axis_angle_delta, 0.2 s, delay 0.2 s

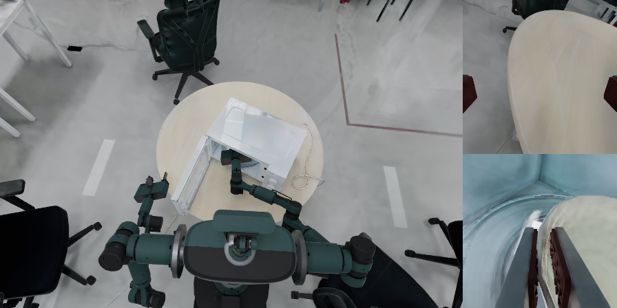R 609 21 102, 88 4 -46, 13 -98 18, 7. L 395 414 105, 92 0 -40, 14 -94 31, 86. Camera -115 38 1358, 47 0 -88, 5 -100 2

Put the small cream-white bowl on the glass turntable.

right position: 0.2 -0.1 -0.2; rotation: 0.42 0.79 -0.45 0.3; gripper: 0.0
left position: -0.2 0.2 -0.1; rotation: 0.84 0.02 -0.55 0.1
